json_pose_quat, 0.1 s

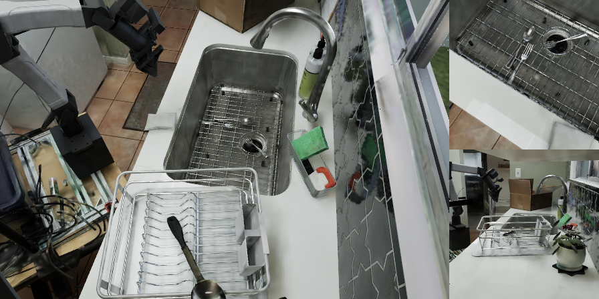R 306 -59 427, 57 -12 -81, -24 -97 -1, 57. Camera 36 -862 1093, 34 48 -81, 82 -57 0
{"arm": {"position": [0.306, -0.059, 0.427], "rotation": [0.029, 0.946, -0.116, 0.303], "gripper": 0.057}}

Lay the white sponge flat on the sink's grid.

{"arm": {"position": [0.283, -0.076, 0.378], "rotation": [0.025, 0.961, -0.170, 0.218], "gripper": 0.058}}
